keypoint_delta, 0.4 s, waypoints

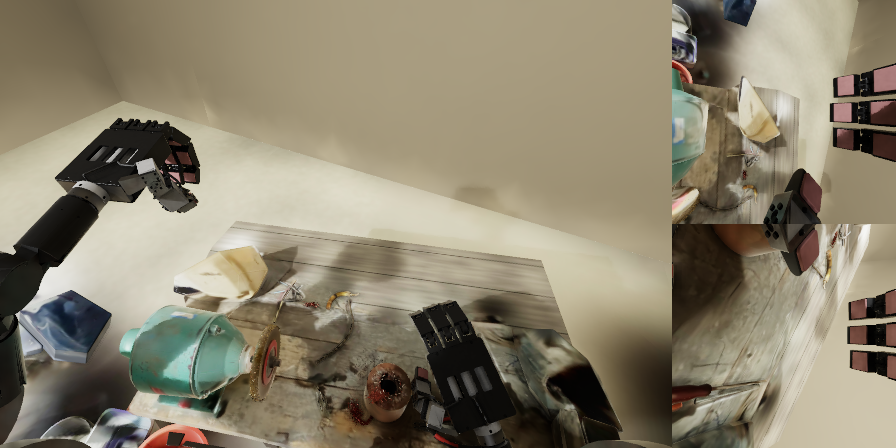R 201 707 295, -81 33 48, 46 -14 88, 85, tips -30 89 164, -1 178 201, -5 202 176, -3 222 148. L -296 404 493, 84 33 43, 51 -25 -82, 65, tips -26 -97 159, -18 -165 176, -26 -185 150, -25 -204 122. Base. Camera 844, 0 71 71, 100 0 0

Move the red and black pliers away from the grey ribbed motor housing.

R512515474508510511512515500t500500500i500500500m500500500r500500500 L500500500497501503502499496t500500500i500500500m500500500 B500500502
